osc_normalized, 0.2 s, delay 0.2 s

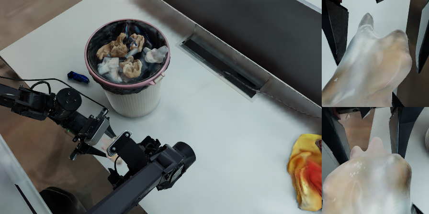R 337 -146 145, -20 74 -64, 98 15 -12, 87. L 335 -96 141, 30 -79 -53, -93 -36 1, 48. Camera 269 -379 866, 32 35 -88, 74 -67 0

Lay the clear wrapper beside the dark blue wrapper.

[0.030, -0.134, 0.104, 0.016, -0.012, -0.039, -1.00, -0.027, 0.161, -0.032, -0.007, -0.001, 0.090, 0.91]
